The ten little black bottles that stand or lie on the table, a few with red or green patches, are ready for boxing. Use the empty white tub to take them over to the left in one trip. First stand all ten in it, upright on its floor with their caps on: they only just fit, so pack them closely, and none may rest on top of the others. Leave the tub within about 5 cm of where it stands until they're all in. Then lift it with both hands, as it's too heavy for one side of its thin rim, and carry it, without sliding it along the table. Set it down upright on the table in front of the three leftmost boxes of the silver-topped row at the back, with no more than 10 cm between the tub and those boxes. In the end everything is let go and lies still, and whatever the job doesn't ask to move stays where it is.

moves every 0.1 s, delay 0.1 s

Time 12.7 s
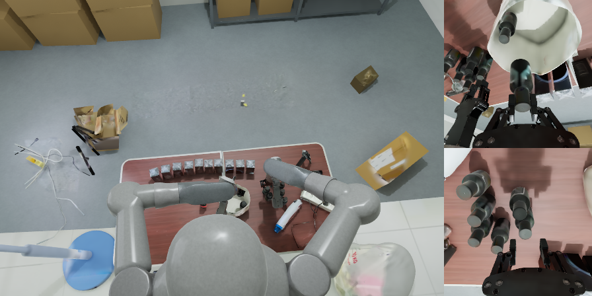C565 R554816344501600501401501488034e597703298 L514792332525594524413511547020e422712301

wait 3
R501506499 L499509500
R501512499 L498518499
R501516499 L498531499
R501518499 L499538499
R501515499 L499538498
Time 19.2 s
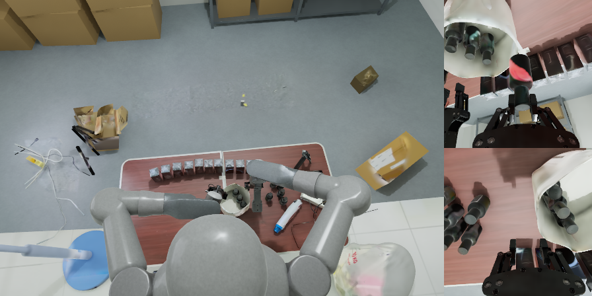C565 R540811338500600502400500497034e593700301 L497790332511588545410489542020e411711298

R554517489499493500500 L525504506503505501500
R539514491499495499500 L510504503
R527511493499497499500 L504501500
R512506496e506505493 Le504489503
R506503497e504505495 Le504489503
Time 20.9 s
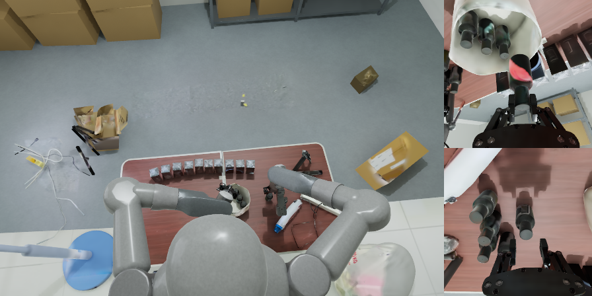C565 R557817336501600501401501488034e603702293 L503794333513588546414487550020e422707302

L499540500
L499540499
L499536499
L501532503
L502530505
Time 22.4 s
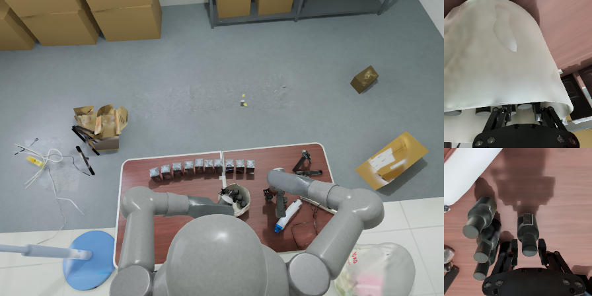C565 R558825335501600501401501488025e601706295 L505822336513588545415486551028e428723298

R498500500500500501487 L500469495498496498506e485497499
R498500500500500501488 L498466492496492497506
R499490500500499500494 L491477489493486496500
R499480500500499500494 L485489487490480494500
R493463502502496502494 L481498484488478494500
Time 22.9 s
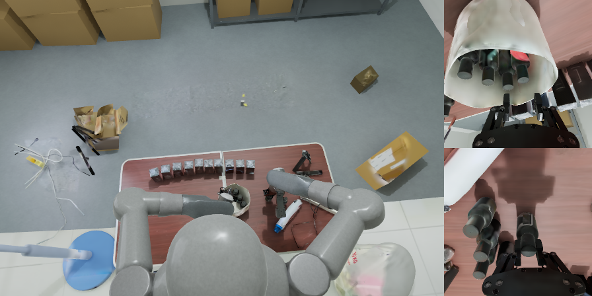C565 R558823334501600500401501487020e602704294 L503810332510591540407494537033e422721298

R487452503503493503504 L482500484489479494500
R476447503503492504500 L482502484489479495500e485498497
R469447502503492504500e508488492 L481502483488478495500e485494498
R459454501504491504500e501493500 L481501487489479495500
R452461499504491504500 L481502486489479495500
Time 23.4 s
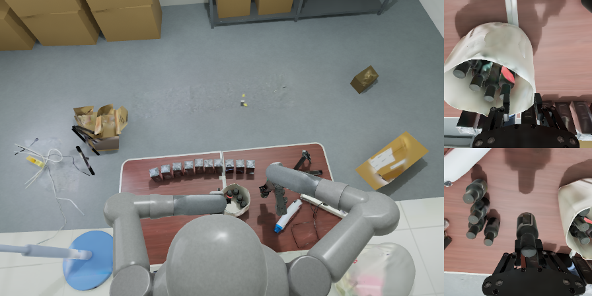C565 R546798334496600504404497474020e604696292 L493810322508597522401510493033e413723294

R445471498503490504500 L481503484489478494500
R442477500503490504500 L481504483488478494500e479496492
R440488497503491504500 L481504483488479494500e479493493
R439495497503491504500e470512525 L480503488490479496500
R444503495502491503500e469517522 L480504485489479495500
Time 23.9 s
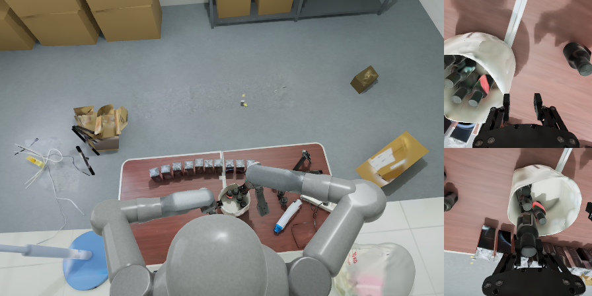C565 R520789332489599508409493460020e596695300 L485811313514599507411515457033e404723289

R449508495502492503500 L482504483488479494500
R465508496501494502500 L481505484488478494500e476501482
R477506496500496502500 L482506484488478494500e477500481
R489503499 L479507485488479496500
R495500499 L481506484488478495500
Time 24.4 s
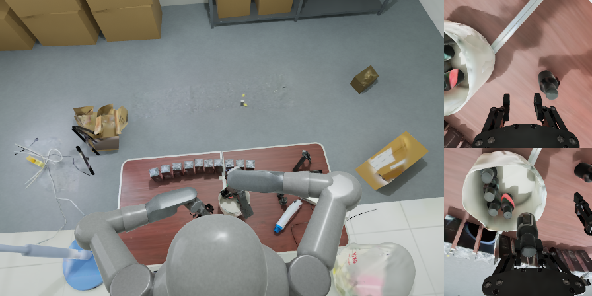C565 R502792330485599508414491450020e585700307 L477813304525597493437511423033e392725279

R498499501 L483506485490480495500
L483507486490482496500
L488505490493487497500
R498499500 L492504494496492498500
L497501496498496499500
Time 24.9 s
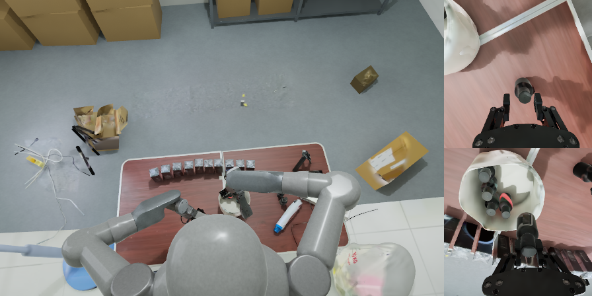C565 R501792330485598508414491450020e584701307 L471816298536593488463502407033e384727269

L498501499
hold
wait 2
R500503500500504500500
R501506499499507500500
R501513497498509500500
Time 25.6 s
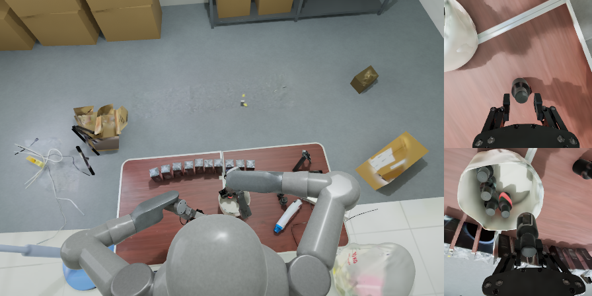C565 R501793330484598509411490455020e583702307 L470816297536592488465501406033e384727267

R502520498497512501500
R502532497498508500500
R502541498
R501539496
R502532496
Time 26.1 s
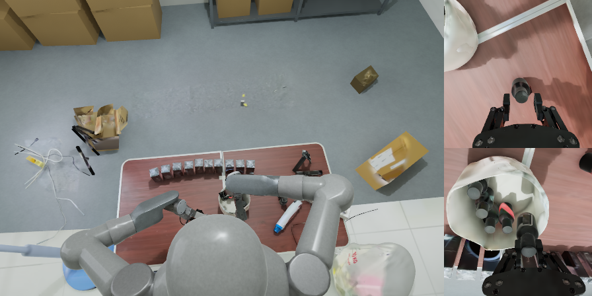C565 R501808330485598509407489465020e581709307 L470816297536592488465501406033e384727267

R501529500e495520497
R500529504e493520497
R499527504
R499525506
R501519503
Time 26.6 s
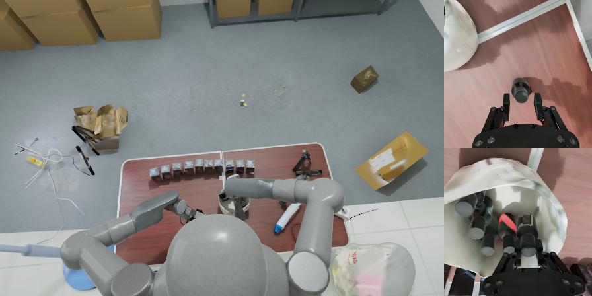C565 R500821333485598509407489465020e577717306 L470816297536592488465501406033e384727267

R501513500
R501507499499499500514
R501503499500499500508
R502501499
R502501498
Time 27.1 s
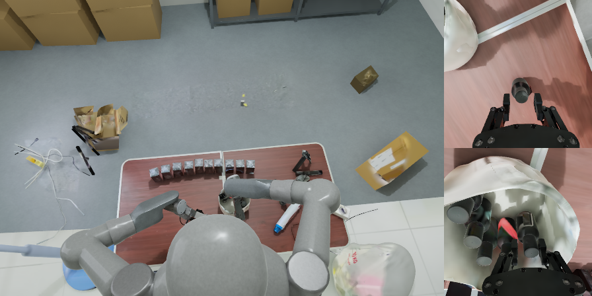C565 R500824333484598508407488464029e576719306 L470816297536592488465501406033e384727267

R505491498
R506481498
R514466501500502499506
R522456501499504499506
R542468506499508498500
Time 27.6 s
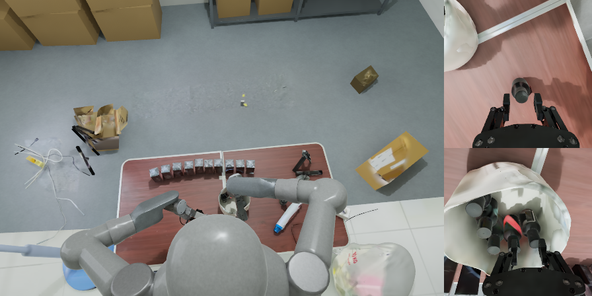C565 R506812331486599507406489468033e583714304 L470816297536592488465501406033e384727267

R557485509499511497500e540491477
R566497507497513496500e539497473
R565502504497513497500
R565506504497513497500
R565508504497512497500
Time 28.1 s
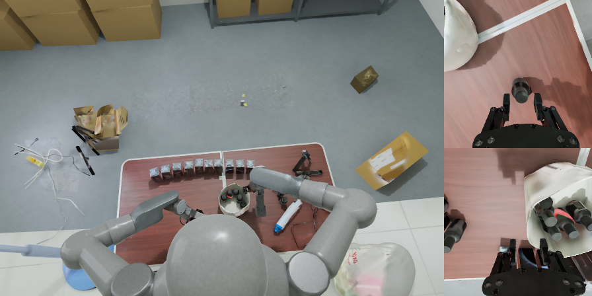C565 R536809336493600506401493489034e600709294 L470816297536592488465501406033e384727267

R566510505497512496500
R566512505497513496500
R560513504497512497500e513504482
R556513502497511497500e510506484
R538510501498508498500
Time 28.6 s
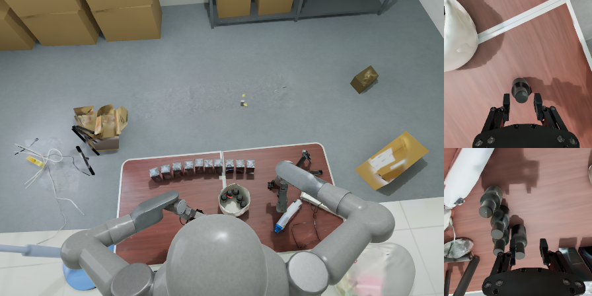C565 R565814340499600502400499508034e608708286 L470816297536592488465501406033e384727267

R524507500499505498500
R510503500
R504501499
hold
hold
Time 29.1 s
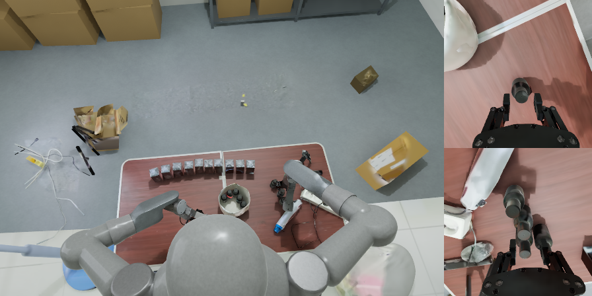C565 R573817340501600501401501514034e609709284 L470816297536592488465501406033e383726267

R502506498 L491497505
R503512498 L481495509
R503516497 L465492518
R501518498 L456490523
R500516498 L448489528
R500512498 L446489528
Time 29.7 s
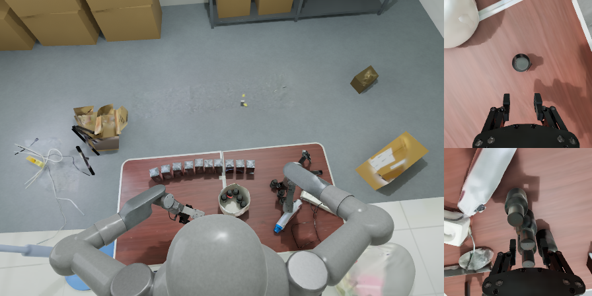C565 R574824340501600501401501514034e608711285 L453812305537592487464501407033e378720263

R500506499499500500494 L445489529
R500502499499500500494 L446490528
R499501499500500500487 L450492527
R500500500500500500487 L453493525
R500500499500500500487 L466496518
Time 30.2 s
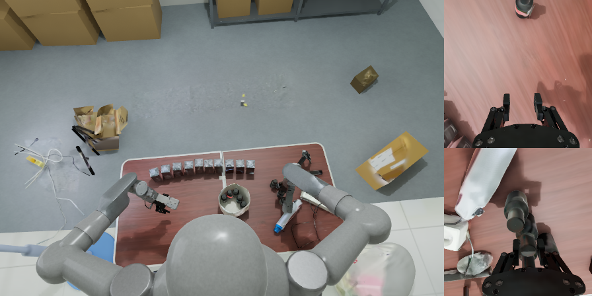C565 R574825340501600501401501514021e608712285 L426808316537592487465501406033e374715259

R500500499500500500488 L477498513
R500490500500500500494 L490499506
R500480500500500500494 L498499503
R499467503501500500494 L502499500
R498460504501500500504 L502499500e500492505
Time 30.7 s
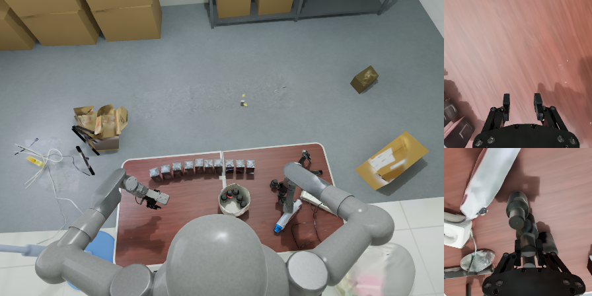C565 R574818338501600499401501514020e609709284 L420808319536592488466501406033e374713260

R486457502501507501500 Le500491506
R475457500501514501500
R461464498501517501500
R453471496501519501500
R446477493500518502500
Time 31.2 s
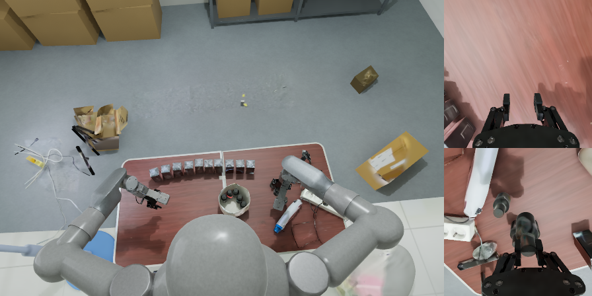C565 R563801336501600499407501536020e611705283 L420807320536592488465501406033e374712261

R446480493500518502500
R447484493500517501500
R447486493500517501500 Le500492505
R446488492499517502500 Le500491505
R446490491499517502500 L498499501
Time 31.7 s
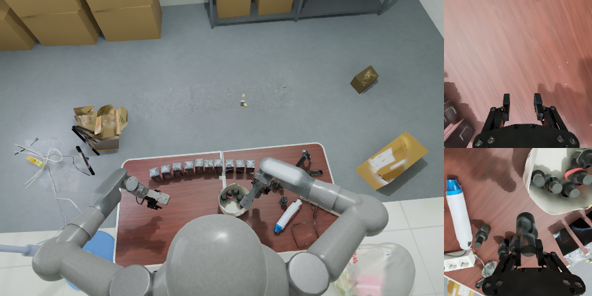C565 R537793331499600498426500567020e603707292 L421807319537592488466501406033e374710261

R446493490499518501500e470498528
R445495489499518501500e466496528
R448496493501517500500
R448499492500516501500
R460502492499512501500
